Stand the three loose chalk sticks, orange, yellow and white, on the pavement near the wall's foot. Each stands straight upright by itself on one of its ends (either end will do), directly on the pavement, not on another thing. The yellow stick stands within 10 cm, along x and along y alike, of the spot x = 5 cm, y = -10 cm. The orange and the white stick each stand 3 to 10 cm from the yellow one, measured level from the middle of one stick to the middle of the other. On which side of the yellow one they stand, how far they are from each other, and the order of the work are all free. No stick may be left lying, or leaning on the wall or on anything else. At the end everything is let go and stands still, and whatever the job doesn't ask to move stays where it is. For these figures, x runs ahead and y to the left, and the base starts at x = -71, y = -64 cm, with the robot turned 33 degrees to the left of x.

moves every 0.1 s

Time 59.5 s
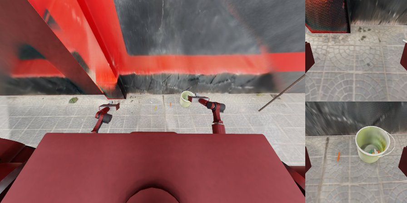C558 R605689385500566575600502498092e608652251 L394701371499567574600500502091e391655237 E500558

R504504499500501500500e501500499 B500500499
R518512495500505499500e505500494 L498500498
R532525488499509499500e510501488 L499500498
R547538480498512499500e515500483
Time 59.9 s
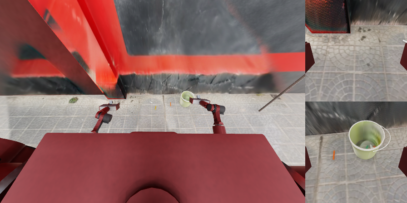C558 R614698381507568573599503488092e611652248 L394700371499567574600500501091e391655238 E500558

R559547472498514499500e518500478
R569553462498516498500e521499474
R577556451498517497500e524497471
R582556441499516496500e526495467
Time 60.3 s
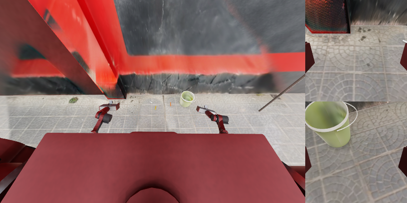C558 R644723362525570567593501463092e620652237 L394700371499567574600500501091e391655238 E500558

R585554432500516495500e528493466
R585549423500514495500e529490465
R583541416500511496500e529487464
R579533412501510497500e528485465
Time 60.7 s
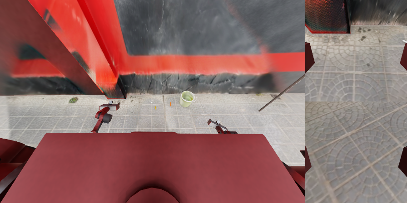C558 R679744327542568559583498444092e631647222 L394700371499567574600500501091e391655238 E500558

R574526411501508497500e527483467
R567519411500505498500e527482469
R559511414500504500500e525480471
R551505420499503501500e522481475
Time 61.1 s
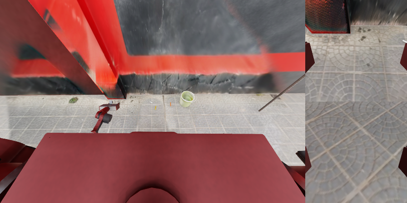C558 R703753293548568556577498436092e641641210 L394700371499567574600500501091e391655238 E500558

R542501428499502501500e520482479
R535497438499501502500e517483482
R527495449499502503500e513486486
R519495464e510489490
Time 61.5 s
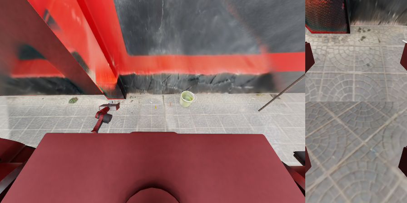C558 R719753262548571552574500432092e648634202 L394700371499567574600500501091e391655238 E500558

R511496481500499501500e506494495
R504497496e503497498
R501498502
R501498503
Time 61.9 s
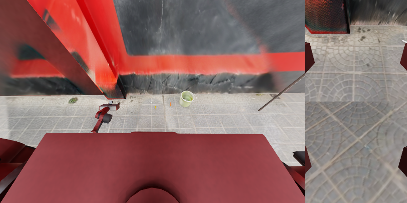C558 R721753257547571552574500432092e649632200 L394700371499567574600500501091e391655238 E500558

R501497503
R500498503
R500498503
R500498502
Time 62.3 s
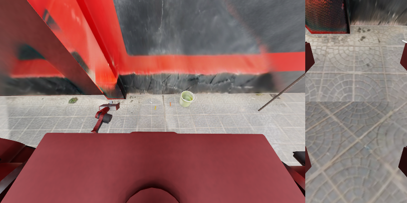C558 R721752258547571552574500433092e649632201 L394700371499567574600500501091e391655238 E500558

hold
B503503506
B507507511
B510511515
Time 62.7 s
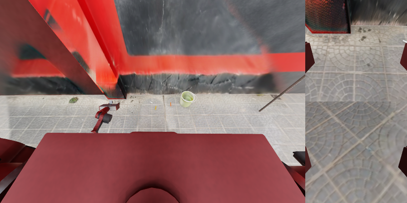C558 R721752259547571552574500433092e649632202 L394700371499567574600500502091e390655238 E500558

B512513518
B513514520
B513514520
B513514520
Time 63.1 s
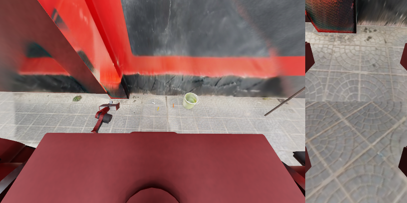C558 R721752258547571553574500433092e650632200 L393700369499567574600500502091e391655235 E500558

B514515521
B514515521
B514515521
B513514521
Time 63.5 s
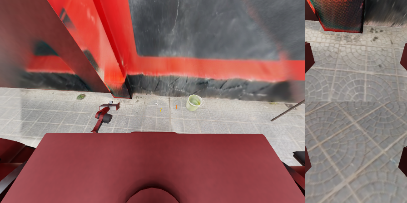C557 R721754263547571553575500433092e650634205 L393702373498567574600500502091e391656239 E500558

B513514520
B513514520
B513514520
B514514520
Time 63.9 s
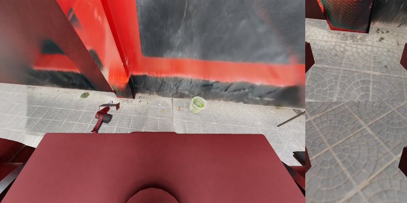C557 R722749261547571552574500433092e650629203 L395697374499567574600500502091e392651240 E500558

B514514521
B514514521
B513514521
B513514521
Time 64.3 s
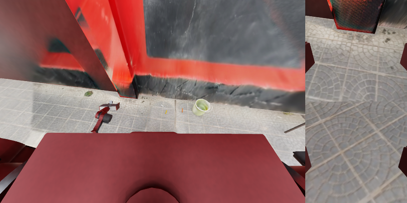C558 R720750259547571552574500433092e649630201 L394698372499567574600500502091e390652238 E500558

B513514521
B513514520
B513514520
B514514520
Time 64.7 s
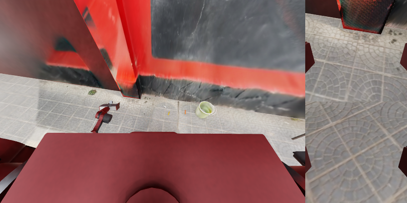C558 R722753251547571552574500433092e650633194 L396701366499567574600500501091e392656232 E500558

B514514520
B514514521
B514515521
B513515521
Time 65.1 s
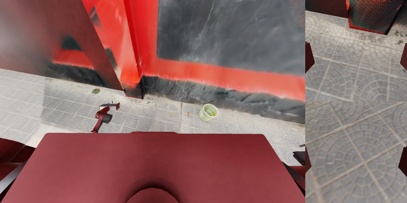C558 R722752257547571553574500433092e651632198 L395701368499567574600500502091e392655235 E500558

B513514521
B513514520
B513514520
B514514520
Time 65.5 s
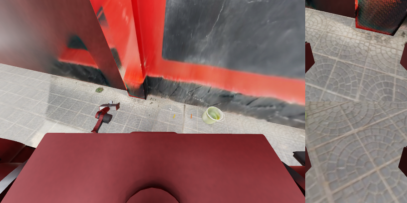C557 R725751267546571554576500435092e655631208 L395699372497567574600500504091e395653238 E500558

B514514521
B514514521
B514514521
B513514521
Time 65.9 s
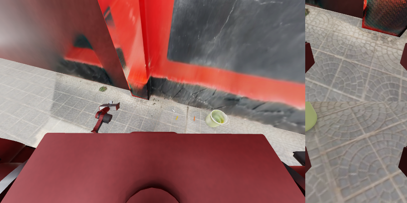C558 R719750255547571553574500433092e648630197 L392698367499567574600500502091e389652233 E500558

B513514520
B513514520
B514514520
B514514521
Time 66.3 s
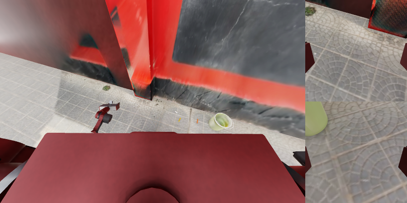C557 R720746260547571552574500433092e649627203 L394695374499567574600500501091e390649241 E500558

B514514521
B514514521
B513514521
B513514520
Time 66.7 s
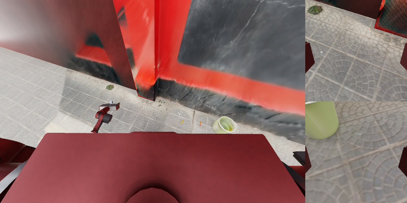C558 R720750258547571552574500433092e649631200 L394699371499567574600500501091e390653237 E500558

B513514520
B514514520
B514514521
B514514521
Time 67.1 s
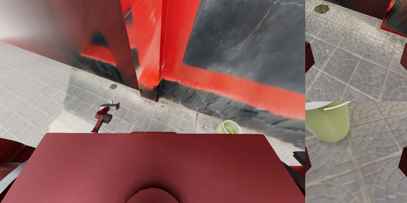C558 R719754266546571554576500435092e649635207 L389703371497567574600500504091e389657237 E500558

B514514521
B513514521
B513513520
B513513520
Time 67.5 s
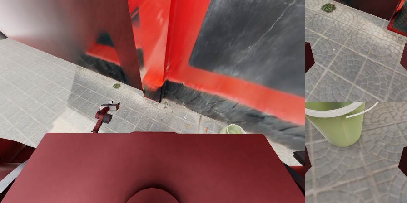C558 R720751259547571553575500433092e649631200 L393699369499567574600500502091e390653236 E500558

B514513520
B514514520
B514514521
B514514521
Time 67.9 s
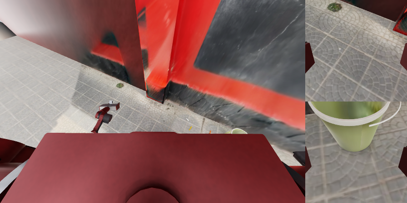C557 R720748260547571552574500433092e648628202 L393696372499567574600500502091e390651238 E500558

B514514521
B513514521
B513514520
B513514520
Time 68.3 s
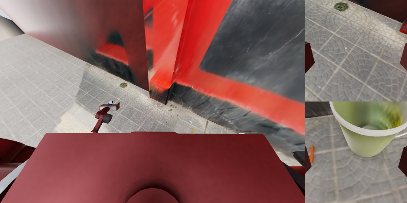C558 R726750258547571553575500434092e655630199 L398699368498567574600500502091e396653234 E500558

B514513520
B514513521
B514513521
B514514521
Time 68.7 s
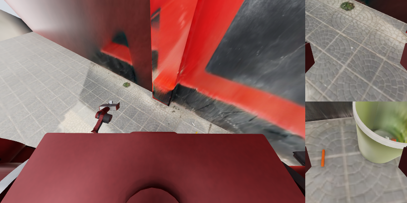C558 R722752259547571553575500434092e651632201 L394700369498567574600500503091e392655235 E500558

B514514521
B514514521
B514514520
B513513520
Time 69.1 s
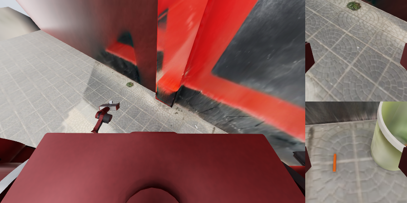C558 R722751261547571553575500434092e651631203 L394699370498567574600500503091e392653236 E500558

B513513520
B513513520
B514513521
B514514521
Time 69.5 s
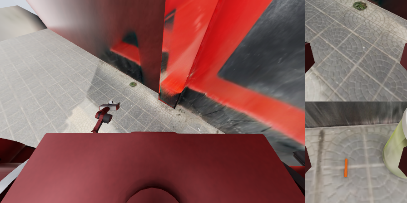C558 R724754258546571553575500434092e654634199 L396702367498567574600500503091e394656233 E500558

B514514521
B510510515
B507506510
B504503505
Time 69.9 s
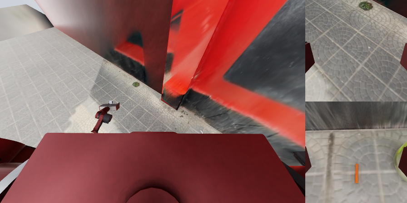C557 R726748258547571553574500433092e655628199 L399696369499567574600500502091e396650235 E500558

hold
hold
hold
hold
R500506500500500500460
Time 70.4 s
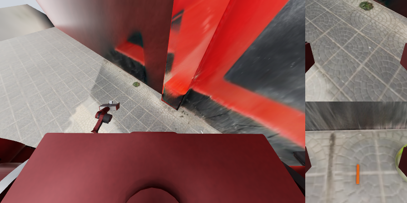C557 R726748257547571552574500433079e655628200 L399696369499567574600500502091e396650236 E500558

R500512499500501500460
R501513499500501500472
R500508501500500500483
R499508501500500500495
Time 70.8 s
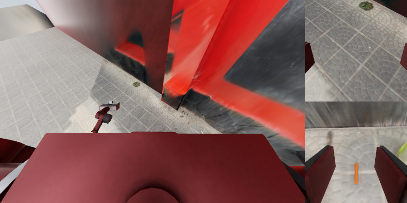C557 R727753256548571552574499433040e654631208 L399696369499567574600500502091e396650236 E500558

R499512499
R500513501
R500508502
R500507504
